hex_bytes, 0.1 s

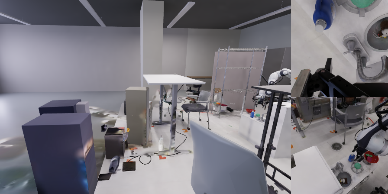R 2026 769 2276, -22 93 -30, 88 6 -47, 88. Camera 971, 0 24 97, 100 0 0

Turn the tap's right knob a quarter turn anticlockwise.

done
